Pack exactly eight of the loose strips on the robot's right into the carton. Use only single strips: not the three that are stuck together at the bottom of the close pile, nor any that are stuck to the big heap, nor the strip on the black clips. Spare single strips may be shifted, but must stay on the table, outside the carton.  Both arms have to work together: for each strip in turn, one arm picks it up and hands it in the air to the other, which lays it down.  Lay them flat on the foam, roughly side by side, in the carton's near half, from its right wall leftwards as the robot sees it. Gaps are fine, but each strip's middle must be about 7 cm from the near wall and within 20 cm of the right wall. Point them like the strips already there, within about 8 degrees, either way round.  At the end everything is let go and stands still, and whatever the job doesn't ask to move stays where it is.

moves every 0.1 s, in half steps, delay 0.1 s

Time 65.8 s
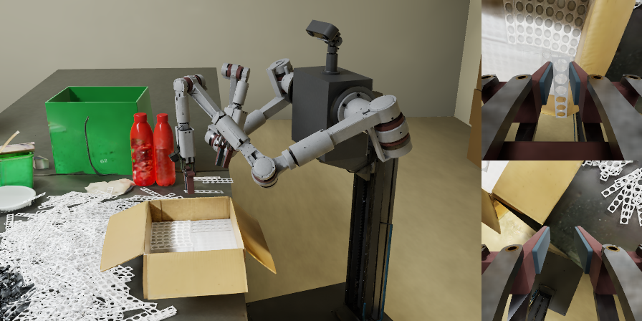C521 R483670690475591468433507574031e487673751 L461672636507600494471507596020e518642608

L510508433511518493500e518506458
L507508445510516495500e515504465
L507506458508512496500e512504474
L505502476503506497500e507502486
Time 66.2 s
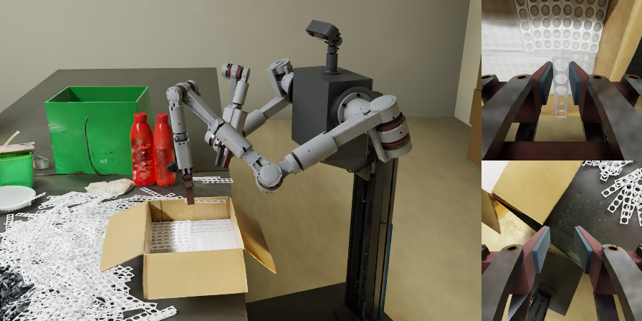C521 R483670690475591468433507574031e487673751 L463674623511599501486501599020e521643600

L501500492e502500494
hold
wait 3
R497506508501504498500e495504507
R487522529502510494500e483512530
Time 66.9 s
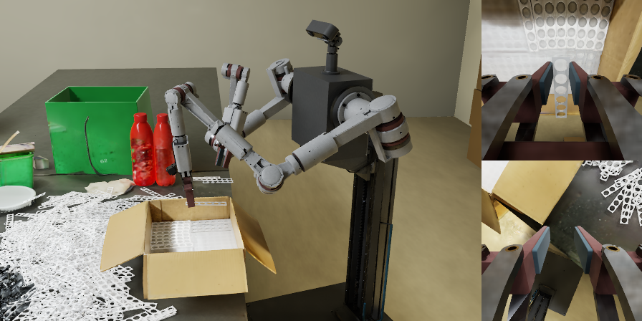C521 R483670690475591468434508575031e486674752 L464674621512599502487500599020e521644598

R474544559504518489500e468522558
R466564587508526484500e457532587
R465574613512532479500e453534610
R469580636515536478500e454534630
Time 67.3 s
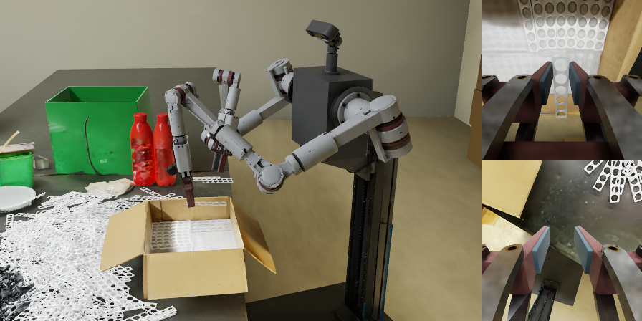C521 R478680704480595476448511584031e480678766 L464674621512599502487500599020e521644598

R475580653517538477500e462532644
R487576662520540475500e472528650
R499566659521540478500e483520645
R508552650521536482500e491512633
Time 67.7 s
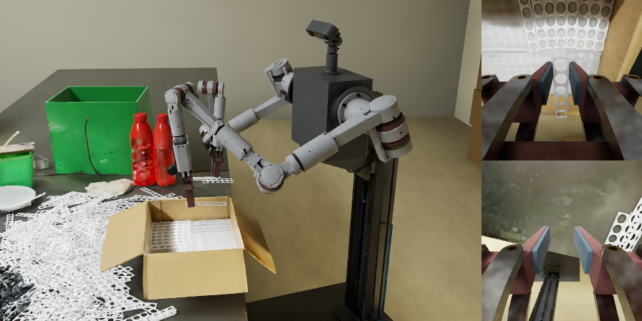C521 R476696737494600492477506597031e473684794 L464674621512599502487500599020e521644598

R514538629520530486500e499504613
R513526598515522488500e502502586
R508514560509514493500e504500553
R502506522505506498500e502500518
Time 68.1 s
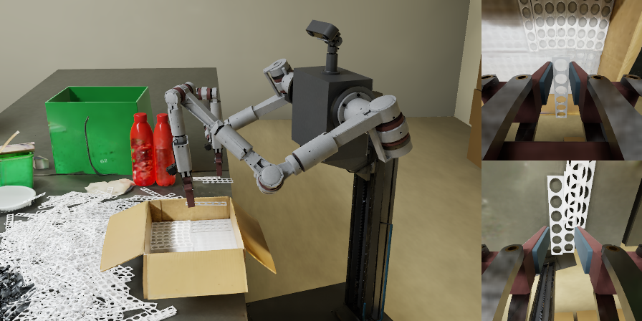C521 R478704762504600505497495600031e472685816 L464674621512599502487500599020e521644598

hold
hold
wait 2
R502504501 L502512501
R501506503 L504524500
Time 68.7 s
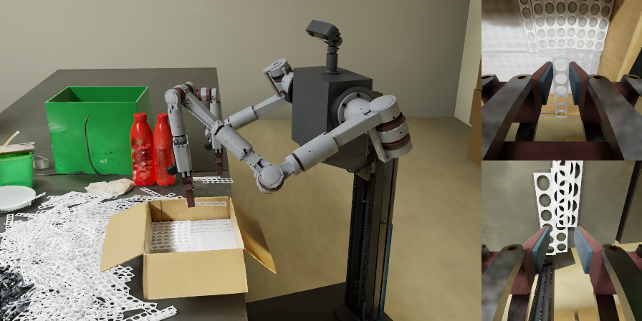C521 R479704764505600507498493600031e472686818 L464674621512599502487500599020e522644598

R501508503500502500500 L506528500
R501508503 L506528500
R501508503500502500500 L504528500
R501508503e513514500 L504528501e507532509
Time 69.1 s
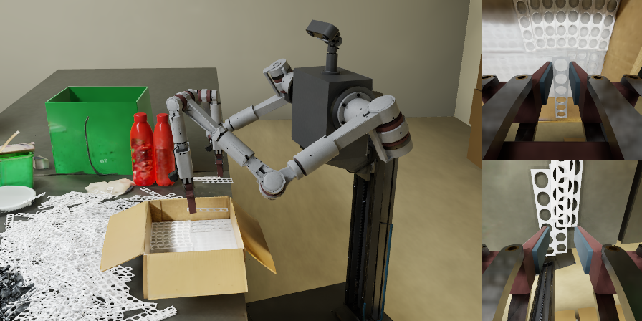C521 R479706764505600507499493600031e473687819 L465680621512599502488499599020e523648598

R501506503500502500500e513514499 L506528502e507534511
R503506503 L505526504
R501508503 L506524502
R500508500 L506526500
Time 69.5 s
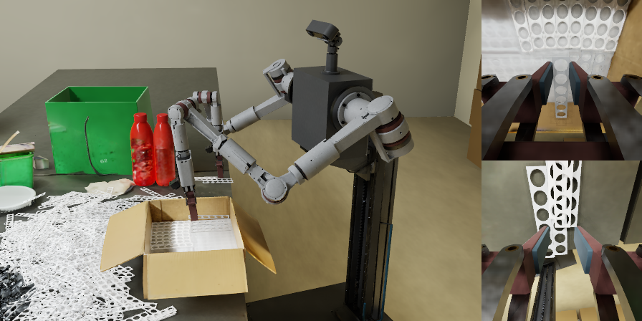C521 R480708764505600507501493600031e475688820 L466686621513599502487500599020e525654598

R500508500 L504528500
R500508500 L504528500
R500508500 L506528502
R500508500 L506528500
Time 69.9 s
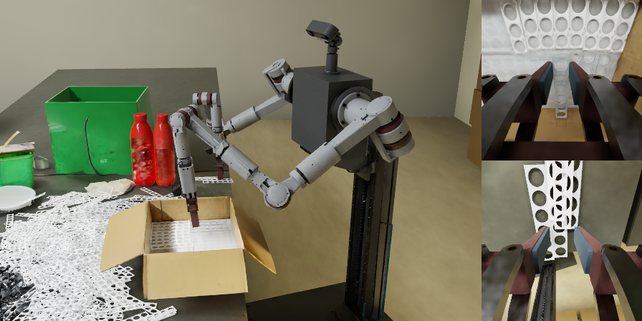C521 R479709764505600506501494600031e476689821 L467691621512599502487499599020e526658598

R500508500 L506528500
R500508500 L504524500
R500504500500500500485e509508499 L502514501500500500509
R499502502500500500485e508508496 L500504500500500500509
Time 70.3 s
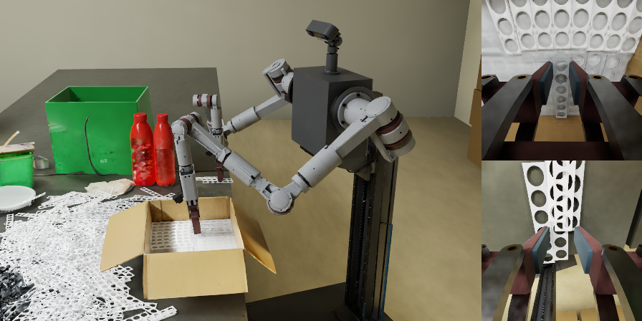C521 R479711764505600506501494600029e476689822 L468697621513599502487499599021e528661598

R502500501498500499490 L500500500500500500506
hold
hold
hold
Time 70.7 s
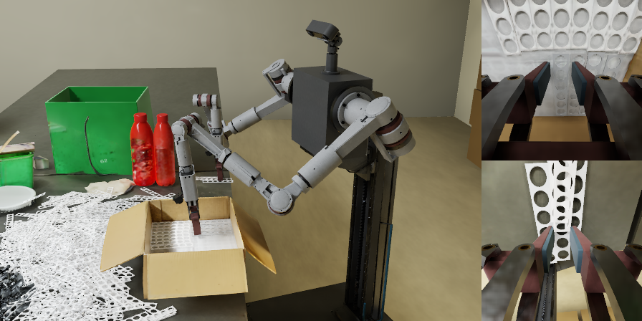C521 R479711764505600506501494600020e477690822 L468697621513599502487499599028e528661598

R500500500500500500507 L496488499
L492476499
R500498500 L492472499
L492474499
L494482500
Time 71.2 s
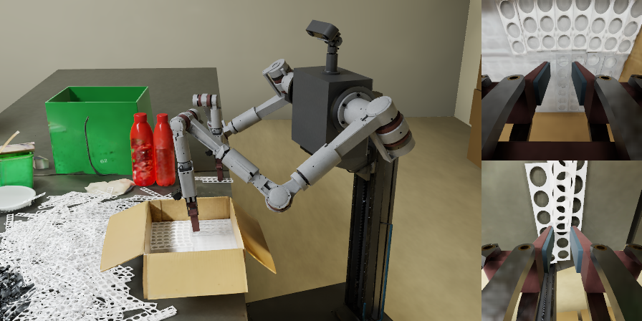C521 R479711764505600506501494600020e477690822 L467693620513599502487500599028e527658598

R500498500 L494482500
L494480500
R500498500 L493478502
R500496500 L494482500
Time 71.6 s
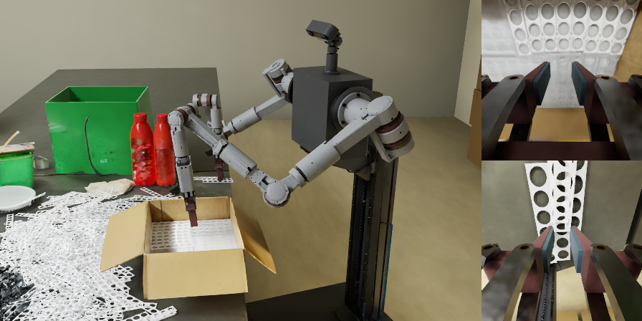C521 R479711764505600506501494600020e477690821 L465689620513599502487500599028e525655598

L494484500e493494512
L494484500e493496512
L495488502
R500486500 L498484499500500500507
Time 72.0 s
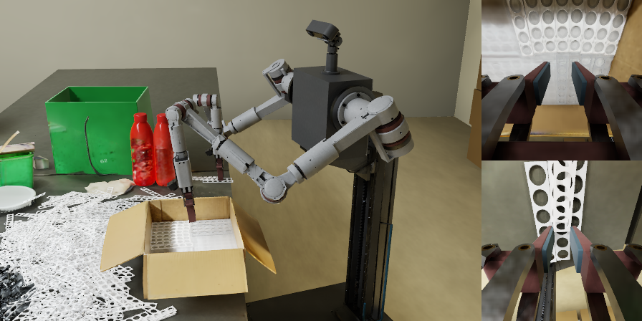C521 R479711765505600506501494600020e477690821 L464686620513599502487500599028e524653600

R500474500 L500476500500500500507
R499472497 L500472500501500503505
R499472497 L499472502
R498480499 L500480500
